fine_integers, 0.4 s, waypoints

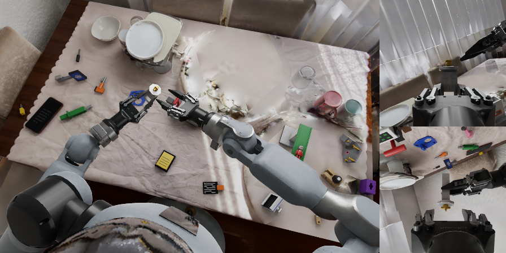R 399 239 273, 15 97 -17, -93 20 30, 59. L 401 298 228, 95 -29 -6, -30 -90 -32, 34. Camera 100 -12 1011, 31 16 -94, 46 -89 0
39858,23868,27331,-10118,16284,12236,5927,40142,29781,22801,-21674,6998,-21373,3403

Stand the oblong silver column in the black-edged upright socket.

40811,28169,26234,-10084,16349,12259,5804,40149,29749,22872,-21679,7003,-21363,0
